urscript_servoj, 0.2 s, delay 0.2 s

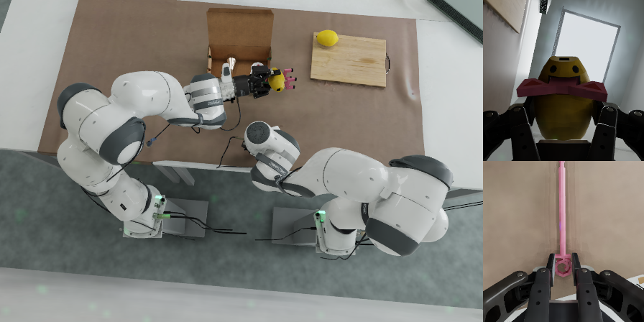R joints 16 -15 47 -154 3 145 78, 212 -60 24, 13 -6 -99, -30 -95 2, 24. L joints -47 7 5 -134 -140 120 51, 447 -102 202, 30 -96 1, 24 9 97, 59. Camera -141 -8 1182, 26 1 -97, 8 -100 1
servoj([0.2835, -0.2543, 0.8136, -2.6915, 0.0549, 2.5281, 1.3612]) # right
rq_move(185) # right
servoj([-0.8238, 0.1163, 0.0866, -2.3441, -2.4375, 2.0980, 0.8836]) # left
rq_move(83) # left

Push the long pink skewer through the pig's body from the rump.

servoj([0.4766, -0.5606, 0.4281, -2.6382, 0.2438, 2.1478, 0.7792]) # right
rq_move(254) # right
rq_move(198) # left
